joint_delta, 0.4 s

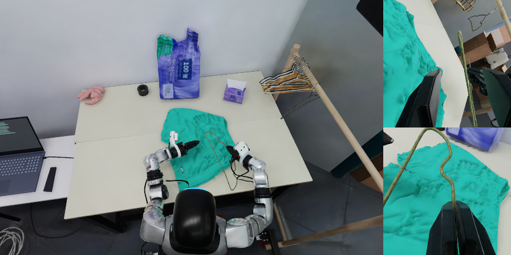R joints -29 -43 1 4 25 30 47, 389 -140 129, 66 66 -35, 72 -69 6, 3. L joints -50 8 26 19 -48 76 -18, 393 17 157, 54 -83 -11, -35 -34 87, 41. Camera -93 5 1058, 53 3 -85, 6 -100 0

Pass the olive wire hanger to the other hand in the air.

R440498520584485436560497 L465503487574445488510499
